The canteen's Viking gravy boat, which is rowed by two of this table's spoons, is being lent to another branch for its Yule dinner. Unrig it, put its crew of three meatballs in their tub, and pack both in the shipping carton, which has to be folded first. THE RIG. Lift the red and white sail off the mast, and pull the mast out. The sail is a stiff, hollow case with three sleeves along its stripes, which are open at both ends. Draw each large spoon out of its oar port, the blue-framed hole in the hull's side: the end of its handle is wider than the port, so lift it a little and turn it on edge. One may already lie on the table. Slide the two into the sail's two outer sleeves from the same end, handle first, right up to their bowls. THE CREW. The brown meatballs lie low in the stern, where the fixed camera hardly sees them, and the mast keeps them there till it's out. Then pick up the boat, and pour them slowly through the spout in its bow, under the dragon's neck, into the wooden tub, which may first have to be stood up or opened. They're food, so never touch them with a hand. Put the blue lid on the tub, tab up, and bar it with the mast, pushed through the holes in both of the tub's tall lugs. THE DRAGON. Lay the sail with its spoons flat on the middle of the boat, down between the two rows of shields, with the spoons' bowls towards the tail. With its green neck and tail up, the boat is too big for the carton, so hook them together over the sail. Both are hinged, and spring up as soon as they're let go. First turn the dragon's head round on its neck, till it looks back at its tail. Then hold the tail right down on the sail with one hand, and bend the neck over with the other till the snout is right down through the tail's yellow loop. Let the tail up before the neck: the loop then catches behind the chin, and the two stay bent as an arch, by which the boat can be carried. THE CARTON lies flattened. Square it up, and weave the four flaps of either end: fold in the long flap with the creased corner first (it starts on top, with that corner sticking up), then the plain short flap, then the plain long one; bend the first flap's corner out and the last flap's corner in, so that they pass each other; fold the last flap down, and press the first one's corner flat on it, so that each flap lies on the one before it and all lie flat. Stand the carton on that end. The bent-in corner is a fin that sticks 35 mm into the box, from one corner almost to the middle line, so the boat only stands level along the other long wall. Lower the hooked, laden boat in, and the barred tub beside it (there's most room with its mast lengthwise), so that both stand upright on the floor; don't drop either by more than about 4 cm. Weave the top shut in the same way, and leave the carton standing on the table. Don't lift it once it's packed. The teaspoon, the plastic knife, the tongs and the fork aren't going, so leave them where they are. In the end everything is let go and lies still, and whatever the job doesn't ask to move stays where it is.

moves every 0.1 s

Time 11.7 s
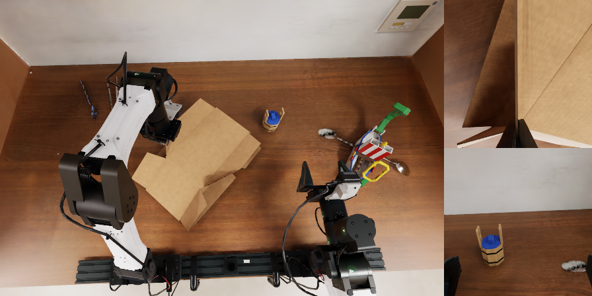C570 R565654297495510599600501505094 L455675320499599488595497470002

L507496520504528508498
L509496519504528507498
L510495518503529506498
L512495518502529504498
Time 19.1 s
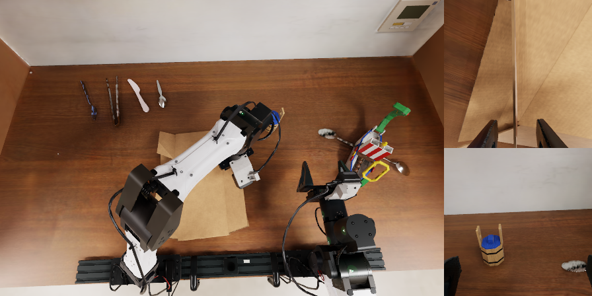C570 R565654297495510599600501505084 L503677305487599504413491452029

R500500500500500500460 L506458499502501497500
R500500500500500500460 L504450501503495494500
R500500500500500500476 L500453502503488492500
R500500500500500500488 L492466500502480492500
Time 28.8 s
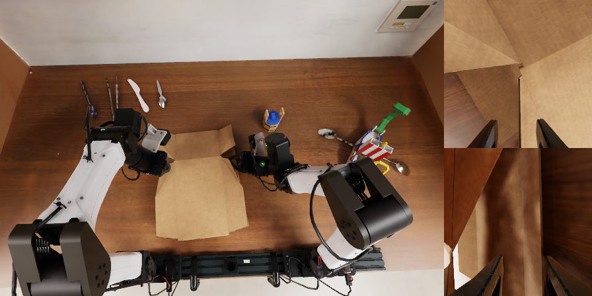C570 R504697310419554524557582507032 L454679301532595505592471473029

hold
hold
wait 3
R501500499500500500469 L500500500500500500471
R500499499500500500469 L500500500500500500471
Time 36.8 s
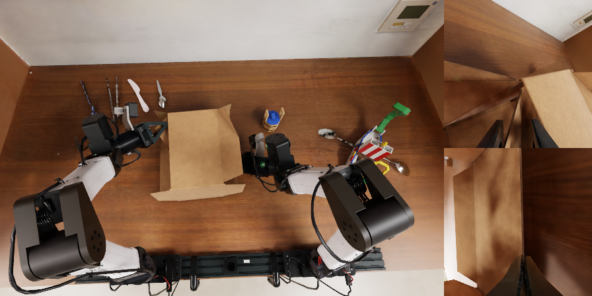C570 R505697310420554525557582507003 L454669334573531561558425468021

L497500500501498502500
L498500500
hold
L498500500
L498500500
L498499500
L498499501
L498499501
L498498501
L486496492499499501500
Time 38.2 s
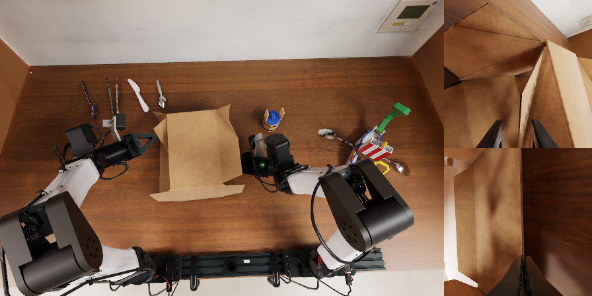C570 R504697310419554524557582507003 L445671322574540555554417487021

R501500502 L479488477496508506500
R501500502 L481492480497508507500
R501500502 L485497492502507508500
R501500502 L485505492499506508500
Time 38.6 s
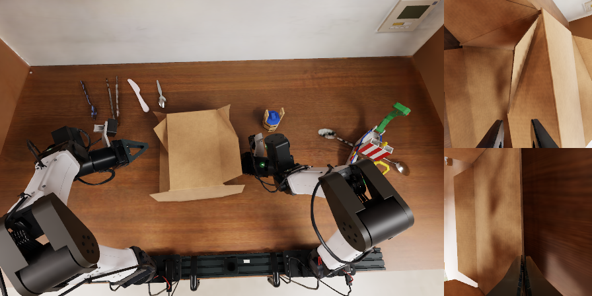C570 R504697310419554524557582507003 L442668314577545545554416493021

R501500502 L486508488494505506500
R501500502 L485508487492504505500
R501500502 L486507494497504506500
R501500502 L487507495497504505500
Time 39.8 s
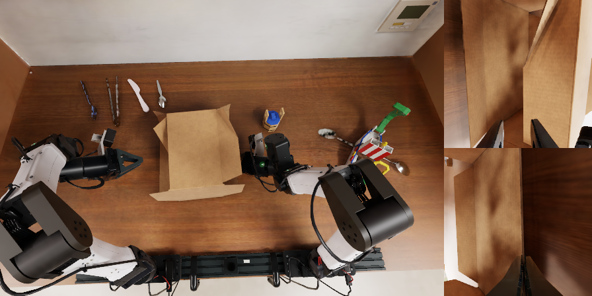C570 R504697310420554525557582507003 L438671304579554529555417506021

L492503501
L493503502
L493503502
L493503502
L493503502
L493502502
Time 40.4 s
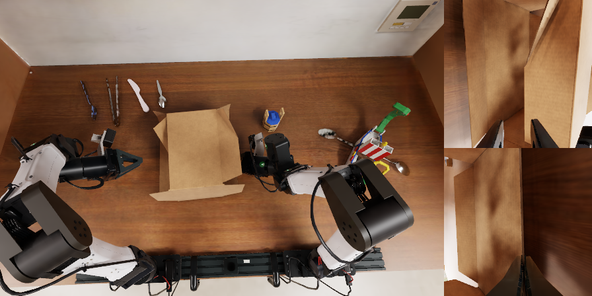C570 R504697310420554525557582507003 L438671304578555529555417506021

L493502502
L495502501
L496502501
L496502501
L496502501
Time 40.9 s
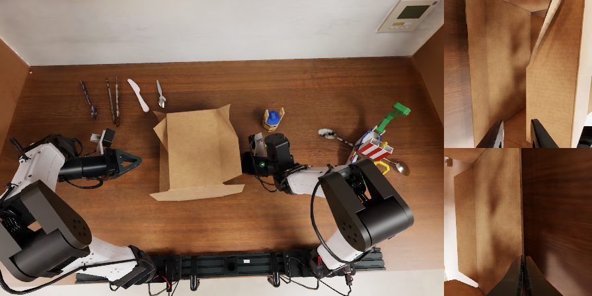C570 R504697310420554525557582507003 L437672304578555529556417506021

L496502501
L497501501
hold
hold
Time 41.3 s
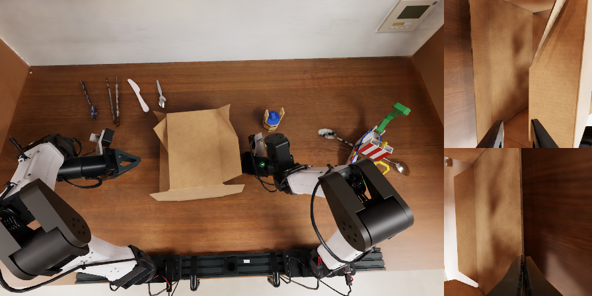C570 R504697310420554525557582507003 L436672304578556529556418506021

hold
hold
L510504490501500501479
L520509479501500501479
L524509474500499500494
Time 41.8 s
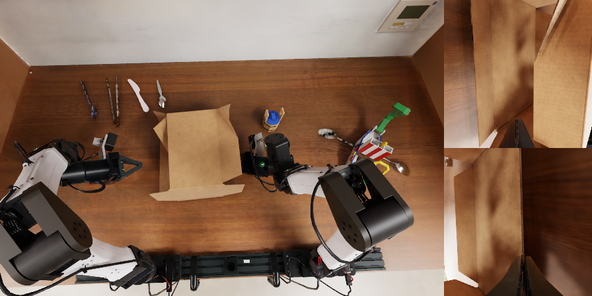C570 R504697310420554525557582507003 L439674301578556529557418506000

L519507469
L512510465501498500500
L509513460
L505510469504500501500
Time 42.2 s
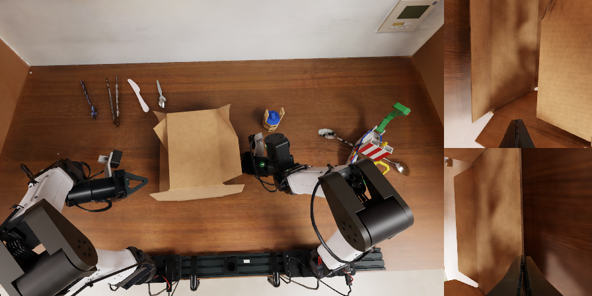C570 R504697310420554525557582507003 L442678289578555531555417509000

L505511470505501502500
L506512465505501502500
L507515458505501502500
L507511468504502503500
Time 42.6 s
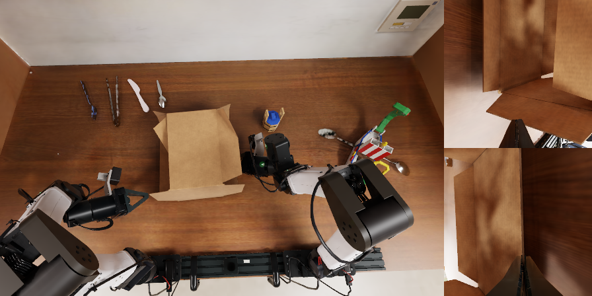C570 R504697310420554525557582507003 L443682279577554534554417509000

L521508481504503503500
L534506491504503503500
L528503507
L517500521499498497500
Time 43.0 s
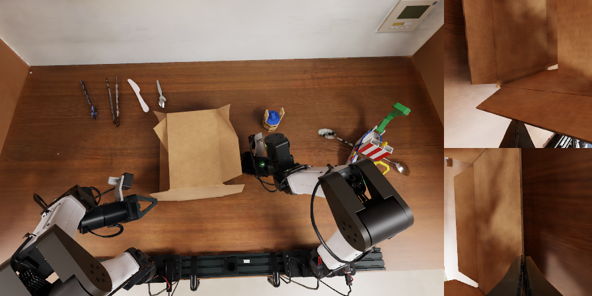C570 R504697310420554525557582507003 L449685278575557533560420501000

L512499529497496495500
L514497532496496494500
L521495530496495494500
L527495526495495494500
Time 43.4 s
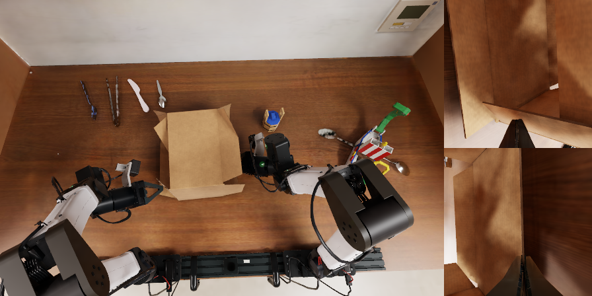C570 R504697310420554525557582507003 L453686288574558534562421498000

L528494515494495493500
L526494504493495492500
L504495496493496493500
L484495492495497494500
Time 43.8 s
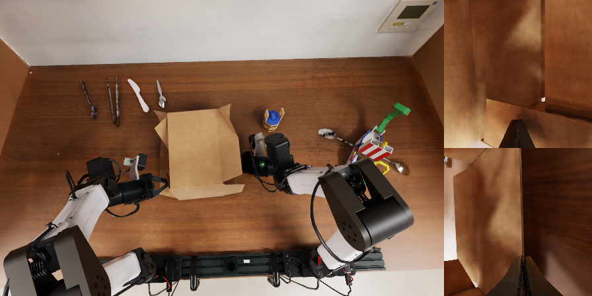C570 R504697310420554525557582507003 L456685290575557533558419507000

L480495497500499496500
L473502506506502500500
L470507508507504500500
L468511508506505500500
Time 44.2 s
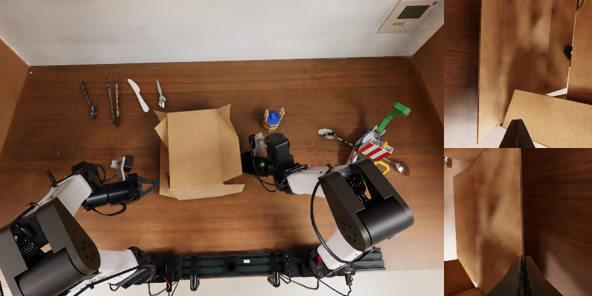C570 R504697310420554525557582507003 L446687291577555532554417512000

L478520513506506500500
L489529518505508501500
L497535520502507499500
L500525514501505499500
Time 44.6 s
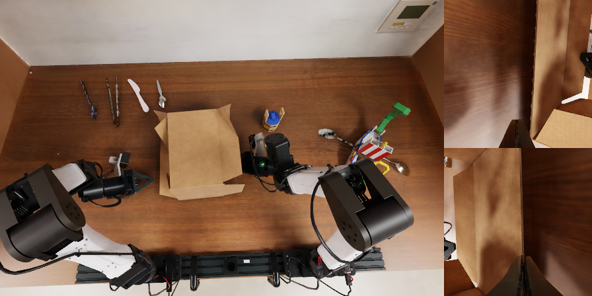C570 R504697310420554525557582507003 L441697297579553529554416508000

L504513508501504499500
L506504504
L514499505
L522496504
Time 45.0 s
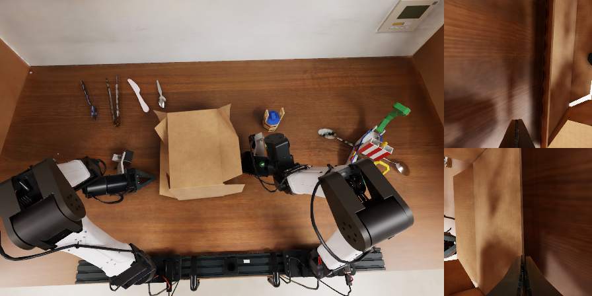C570 R504697310420554525557582507003 L442700299580554528555417504000

L528490501
L529482499498498498500
L526476500499497498500
L525475500498497497500
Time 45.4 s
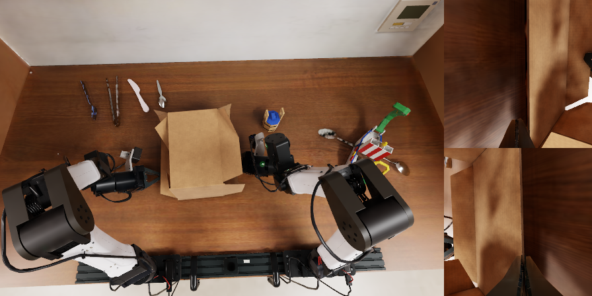C570 R505697311420554525557582507003 L449696300578556528557418503000

L528477499497498496500
L530480499498499495500
L532483498498498495500
L534486497497498495500
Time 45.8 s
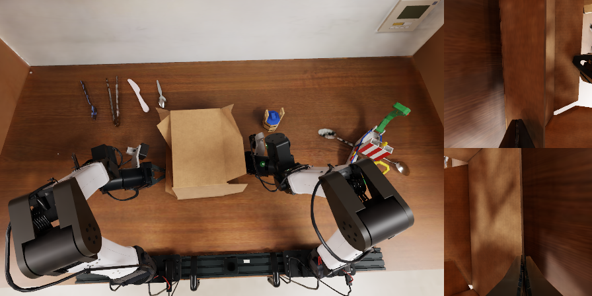C570 R505697311420554525557582507003 L455692301578556528558419502000

L527488495496498494500
L520490493495498494500
L500493491496499494500
L484494490498501495500
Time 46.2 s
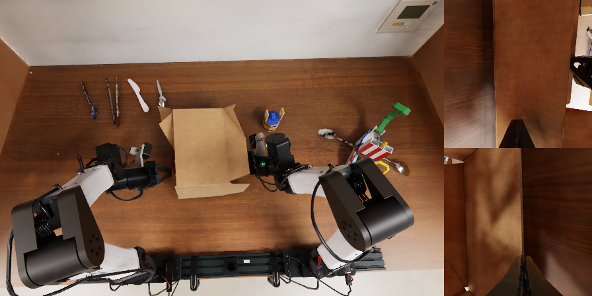C570 R505697311420554525557582507003 L457690299578556527556418509000

L471494493502502496500
L473496502508502499500
L474492512510502499500
L474488518509501498500
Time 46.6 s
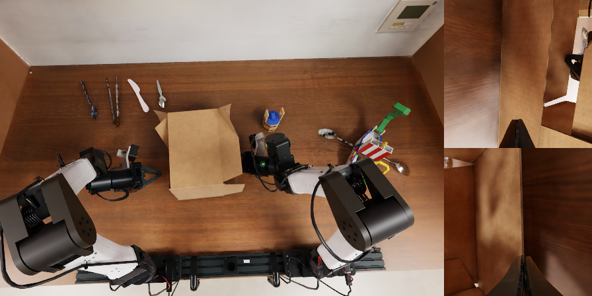C570 R505697311420554525557582507003 L448689300580554527553416511000

L472488522508500497500
L481484528508498496500
L490481534508497494500
L495477539506495492500
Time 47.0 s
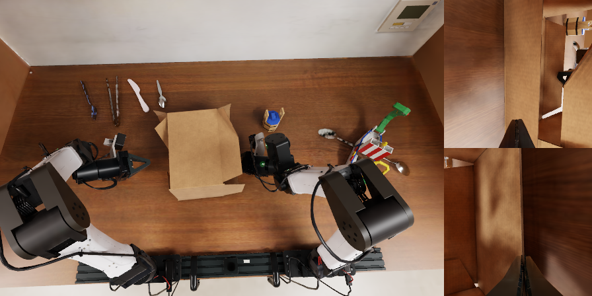C570 R505697310420554525557582507003 L439684309580550533551414505000

L500482529503495491500
L502482529501494490500
L502480533501494489500
L501477540501494489500
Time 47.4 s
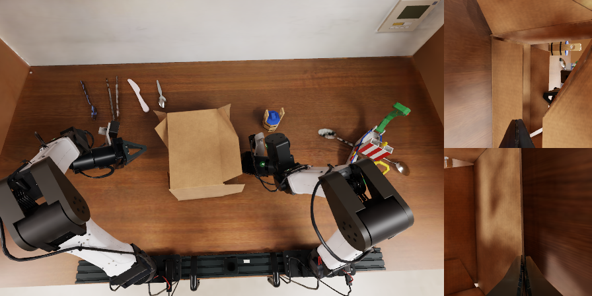C570 R505697310420554525557582507003 L437679320581544539546411505000

L502481531500495490500
L503481530499495489500
L502480533500494488500
L501478537500494488500
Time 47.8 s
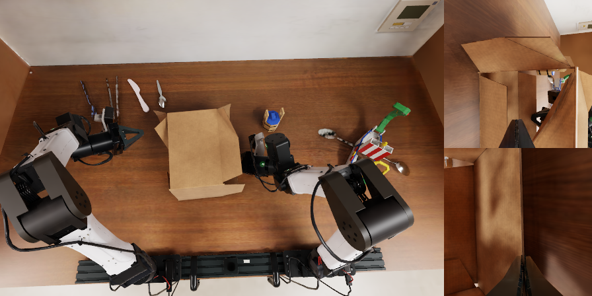C570 R505697310420554525557582507003 L435674331581537546540409504000

L504480528498495488500
L505483523497496488500
L505485520496497489500
L504486519497498490500
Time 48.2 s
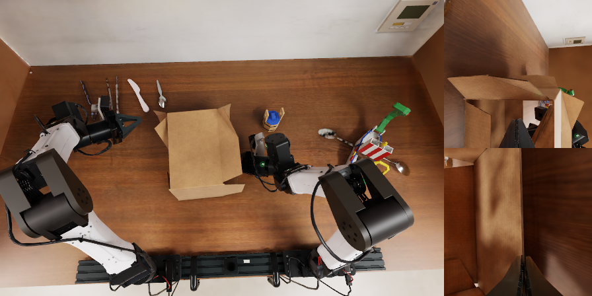C570 R505697310420554525557582507003 L434670339581532550534406505000

L505488517498498491500
L506490514498499492500
L507491510497499492500
L507492509497500493500
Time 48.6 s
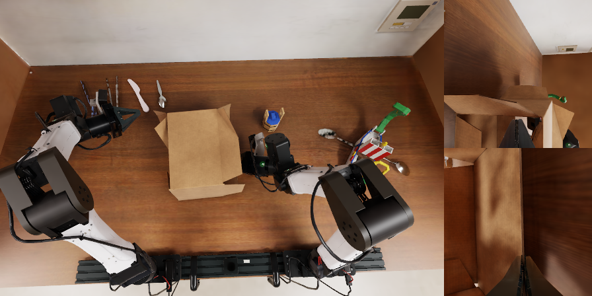C570 R505697310420554525557582507003 L433668344580528553530405505000

L506493508498500494500
L506493509499500494500
L506493509499501495500
L507494506498501495500
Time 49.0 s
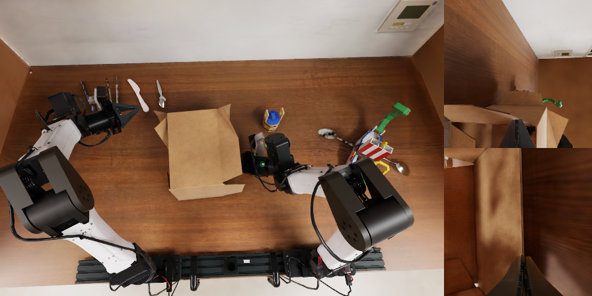C570 R505697310420554525557582507003 L433666347580527554528404506000

L508496503498501496500
L508497501499502496500
L508498500499502497500
L508498500500502497500
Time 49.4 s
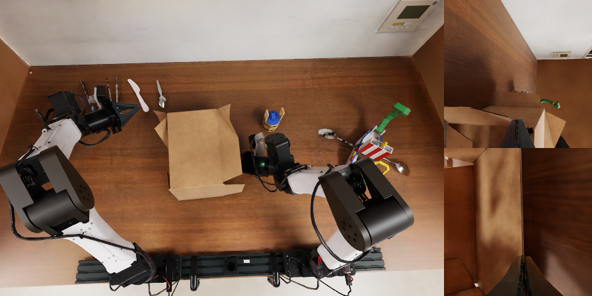C570 R505697310420554525557582507003 L433666347580526554527404507000

L508498500500502497500
L508498500499502497500
L508498500499502497500
L508498500500502497500
L508498500500502497500
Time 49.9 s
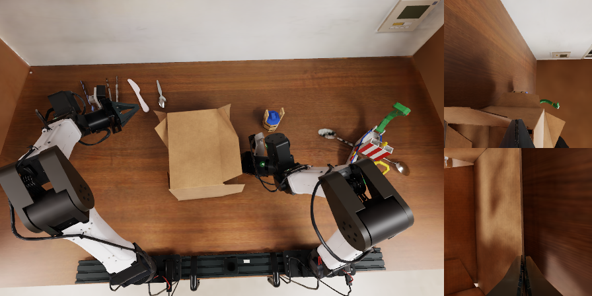C570 R505697310420554525557582507003 L433666347580526554526404507000

L508498500500502497500
L508499499499502498500
L508499499499502498500
L508499499500502498500
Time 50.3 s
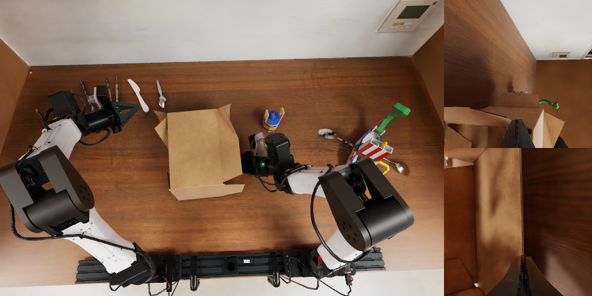C570 R505697310420554525557582507003 L433666347580526554526404507000

L508499500500502498500
L508499500500502498500
L514499500500504498500
L521500500500506498500
L525500500500507498500
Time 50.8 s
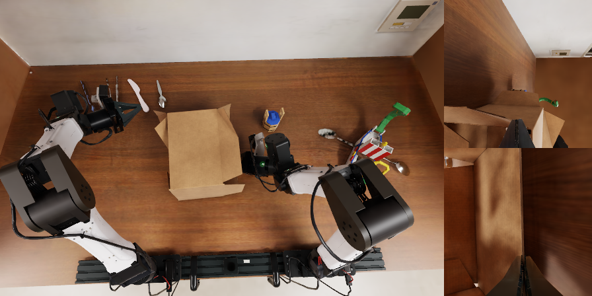C570 R505697310420554525557582507003 L436666347581526552526404508000

L526500500501507498500
L519499500501505499500
L518499500501505499500
L517499499501505498500
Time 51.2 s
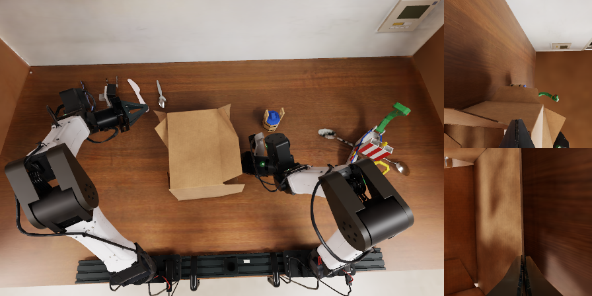C570 R505697310420554525557582507003 L440666347583526549526404507000

L518500499501505498500
L515500499501504498500
L514500499501504498500
L514501499500504498500
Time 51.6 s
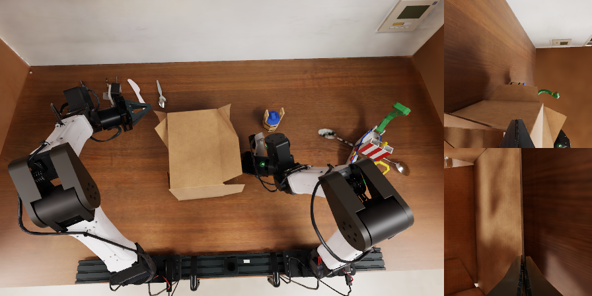C570 R505697310420554525557582507003 L443666348584526547526404505000

L516501498500505498500
L517501499500505498500
L514499499501504498500
L511498500501503499500
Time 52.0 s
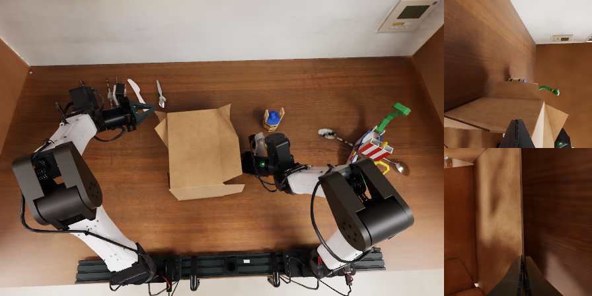C570 R505697310420554525557582507003 L446667347586526545526404506000

L508497500501503499500
L508497500501503499500
L507498500502502499500
L507498500502502499500
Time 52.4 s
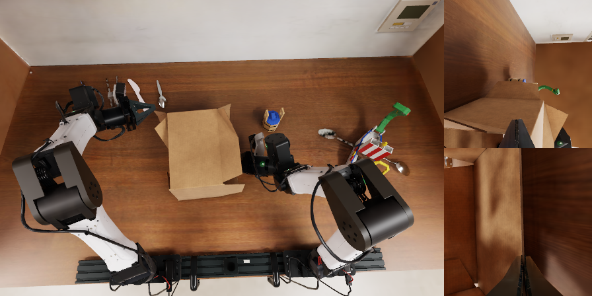C570 R505697310420554525557582507003 L446667348586526545527404505000

L508499499
L508500498500502498500
L508500498499502498500
L508500497499502498500
L508500498499502498500
L508500498499502498500
L508500498499502498500
L508500498499502498500
L508500498499502498500
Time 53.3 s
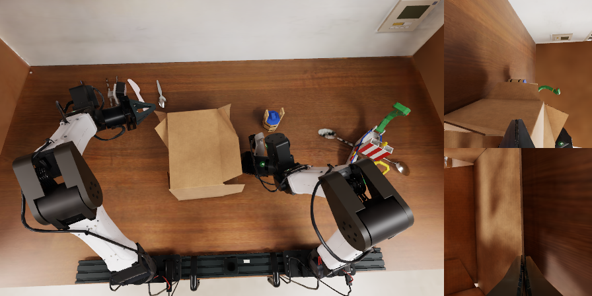C570 R505697310420554525557582507003 L446666348586526544527404504000

L507500498
L504500498
L502501498
L501501498
L501501498
L501501498
L501501498
hold
L501501498
L501502499
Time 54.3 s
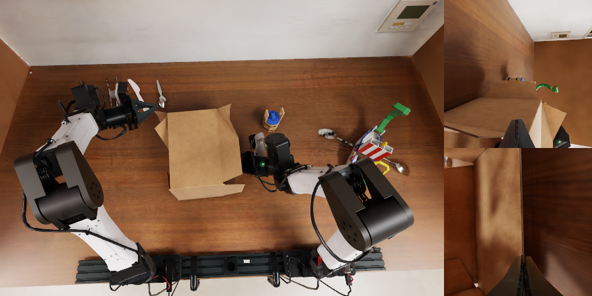C570 R505697310420554525557582507003 L447666348587525543526403504000

L501502499
hold
hold
hold
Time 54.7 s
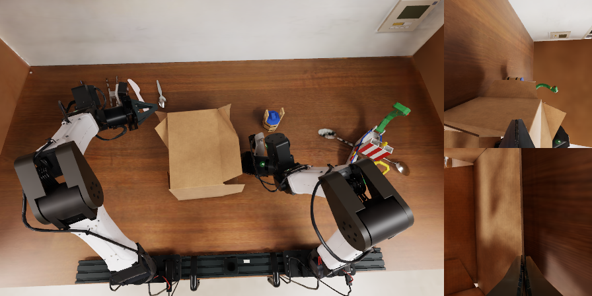C570 R505697310420554525557582507003 L447666347587525543525403504000

hold
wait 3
L499506499
L499512498
L498516496
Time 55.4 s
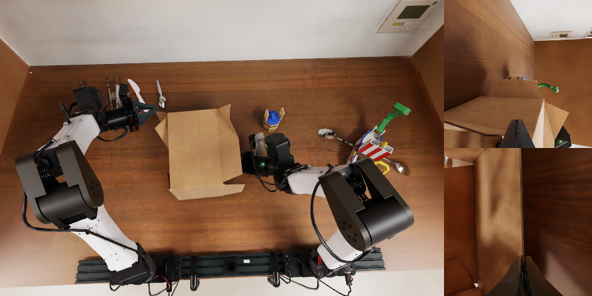C570 R505697310420554525557582507003 L448668347587524543525403505000

L496516494
L495514489
L495515486
L495517483
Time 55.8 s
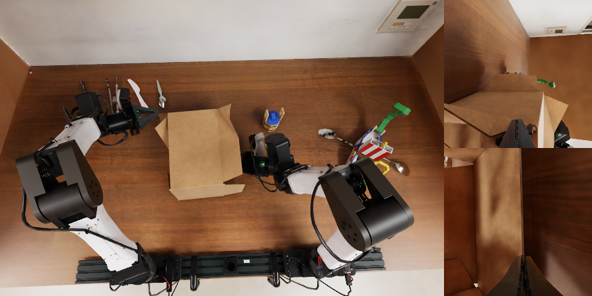C570 R505697310420554525557582507003 L448670344589521542522402502000

L496518483499499504500
L498517485500498505500
L498513488502498505500
L501510492502498505500
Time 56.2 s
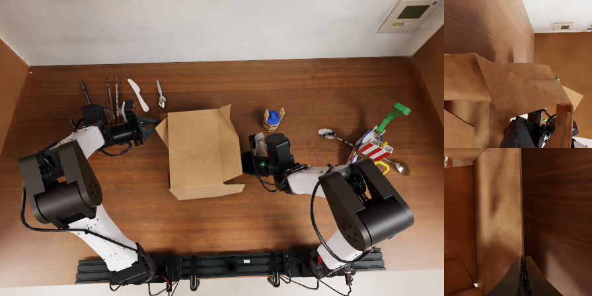C570 R505697310420554525557582507003 L450677338589522541522403506000

L503505495503498505500
L504502499502498504500
L505499500501498503500
L493494502501496502500
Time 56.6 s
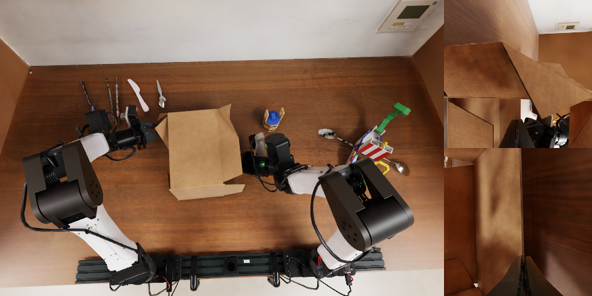C570 R505697310420554525557582507003 L451682337588523542523403505000

L480491501500494502500
L472489502501492502500
L466488503503491503500
L469488503504492504500
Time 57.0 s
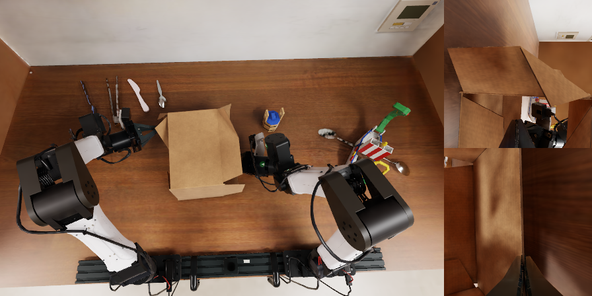C570 R505697310420554525557582507003 L445682336585523547522403509000

L475488503504493504500
L479487503504494504500
L482488503504495504500
L483488502503495503500
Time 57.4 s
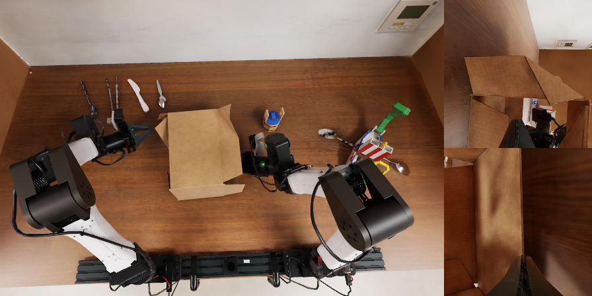C570 R505697310420554525557582507003 L440682337583523551522403509000

L483488502503496503500
L483488502503496503500
L483488503503496504500
L485487504504496504500
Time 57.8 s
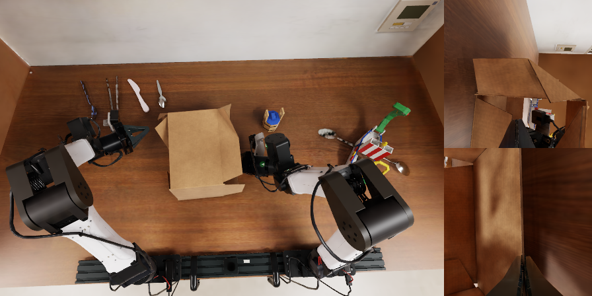C570 R505697310420554525557582507003 L437682336582524553521403511000

L488487504505497504500
L490487504505498504500
L491488503503498504500
L492488503503498504500
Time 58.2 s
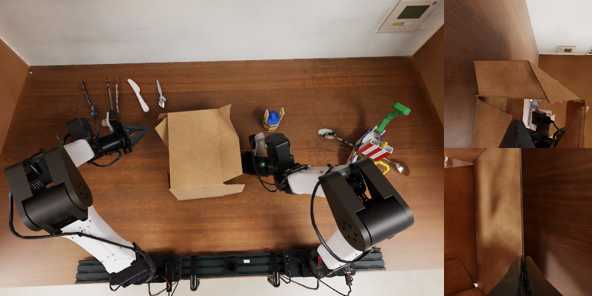C570 R505697310420554525557582507003 L437682336581524553521403511000

L491488503504498504500
L491487504504498504500
L491488504504498504500
L491488504504498504500
L491488504504498504500
L491487504504498504500
L491487504504498504500
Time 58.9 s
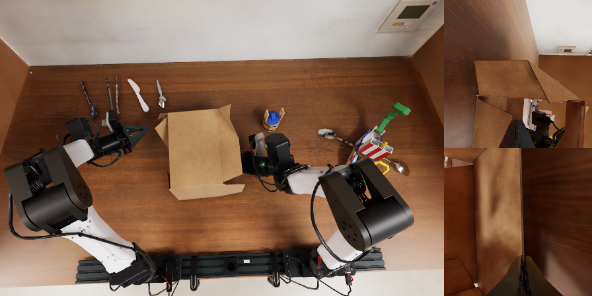C570 R505697310420554525557582507003 L436682336581524554521403511000

L492488504504498504500
L493489503504499504500
L494490503503499504500
L493490504504499504500
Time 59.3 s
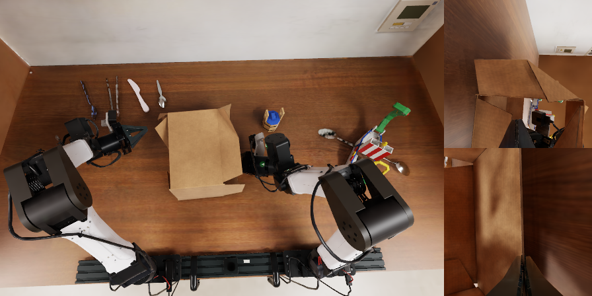C570 R505697310420554525557582507003 L436682336581524554521403511000

L493489505504498504500
L493489505504498504500
L494490504503499503500
L494490502502499502500
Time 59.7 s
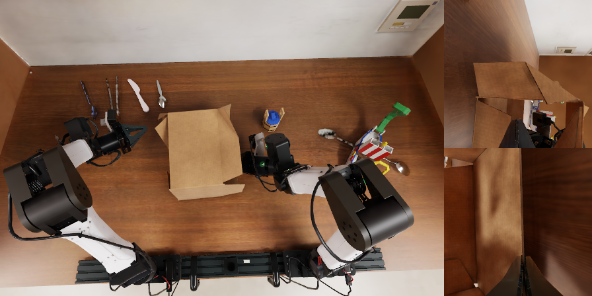C570 R505697310420554525557582507003 L436682336581524554522403510000

L494491503503499503500
L494490504504499503500
L494490504504499503500
L496496517503504505500
L498502530501509507500
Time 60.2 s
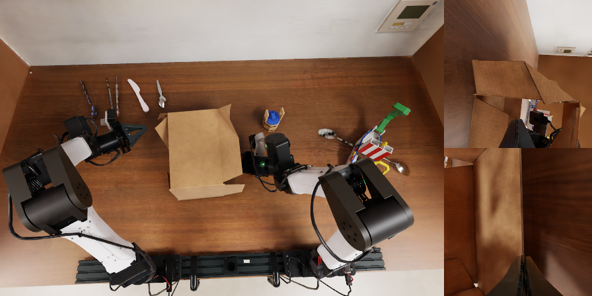C570 R505697310420554525557582507003 L435680338582525552521403514000

L499509539504513509500
L504519540505515511500
L505522540506517512500
L503520539507516512500
